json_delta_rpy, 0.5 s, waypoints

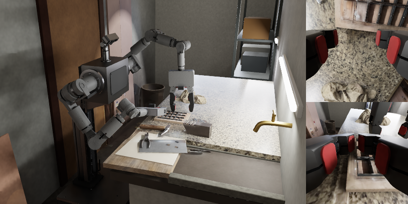R 343 133 45, 5 95 -30, 100 -3 9, 16. L 476 222 35, 5 1 -100, -100 -8 -5, 106. Camera 936 -1679 798, -32 88 -34, 94 34 0

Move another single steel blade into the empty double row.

{"right": {"position": {"x": 0.6, "y": -2.2, "z": 5.5}, "rotation": {"roll": -0.2, "pitch": 0.2, "yaw": 1.0}, "grip": 0.85}, "left": {"position": {"x": -2.6, "y": 2.6, "z": -3.6}, "rotation": {"roll": 0.6, "pitch": 0.4, "yaw": -0.7}}}
